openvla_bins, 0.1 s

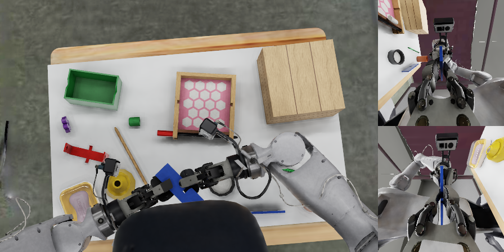R -14 130 1118, -96 29 -5, 0 16 99, 6. L -49 133 1118, 87 -48 8, 0 -16 -99, 6. Camera 1345, 0 -17 -99

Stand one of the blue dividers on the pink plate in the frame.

128 128 128 128 128 128 0 127 128 128 128 127 128 52
